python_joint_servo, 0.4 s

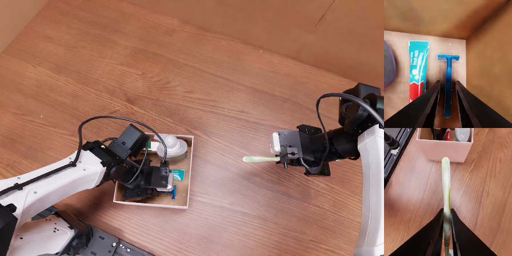R joints 5 120 112 -93 -28 -112, 352 -142 178, -20 45 -87, 91 41 0, 12. L joints -12 85 31 -32 29 55, 185 124 23, -3 -49 -87, -93 -30 21, 28. Camera 152 -3 760, 31 13 -94, 39 -92 0
right.servo_j([0.093, 2.087, 1.955, -1.623, -0.489, -1.958])
right.gripper.move(0.012)
left.servo_j([-0.214, 1.475, 0.545, -0.557, 0.504, 0.956])
left.gripper.move(0.028)

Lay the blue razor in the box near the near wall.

right.servo_j([0.113, 2.072, 1.921, -1.613, -0.491, -1.954])
right.gripper.move(0.000)
left.servo_j([-0.204, 1.431, 0.607, -0.615, 0.500, 0.960])
left.gripper.move(0.029)
